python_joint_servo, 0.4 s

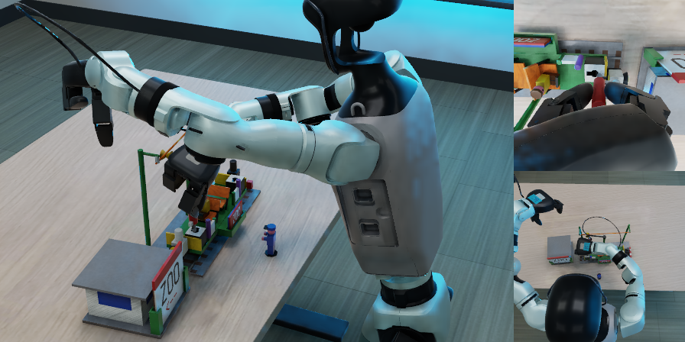R joints -69 -22 52 30 -58 -37 1, 304 48 113, 16 3 -99, -13 99 1, 13, tips -10 72 124, -9 92 122, -47 42 56. L joints -117 63 -90 47 -12 -35 -32, 382 177 323, -1 1 -100, 64 -76 -1, 77, tips 17 34 126, 18 123 132, 46 40 54. Camera -291 1056 861, 37 -79 -50, -91 -42 0
right.servo_j([-1.211, -0.393, 0.910, 0.530, -1.014, -0.640, 0.012])
right.gripper.move(0.013)
right.move_thumb(-0.010, 0.072, 0.124)
right.move_index(-0.009, 0.092, 0.122)
right.move_middle(-0.047, 0.042, 0.056)
left.servo_j([-2.043, 1.106, -1.568, 0.816, -0.211, -0.618, -0.553])
left.gripper.move(0.077)
left.move_thumb(0.017, 0.034, 0.126)
left.move_index(0.018, 0.123, 0.132)
left.move_middle(0.046, 0.040, 0.054)

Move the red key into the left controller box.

right.servo_j([-1.226, -0.427, 0.904, 0.524, -1.003, -0.674, 0.017])
right.gripper.move(0.000)
right.move_index(-0.009, 0.093, 0.122)
left.gripper.move(0.082)
left.move_thumb(0.017, 0.035, 0.126)
